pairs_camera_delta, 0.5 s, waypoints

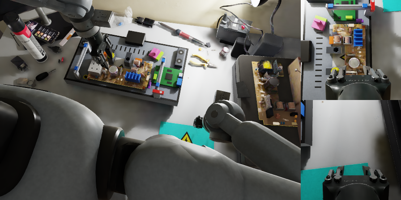R 206 103 866, 7 19 98, 97 23 -11, 49. L -153 -140 851, 17 43 89, -22 89 -39, 46. Camera 865, 0 -40 -92

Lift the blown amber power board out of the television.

R: position x=+2 y=-16 z=+9 rotation rx=-3.2 ry=-3.9 rz=-5.2 grip=-1 | L: position x=+1 y=+1 z=-1 rotation rx=+0.2 ry=-0.1 rz=+0.1 grip=+1
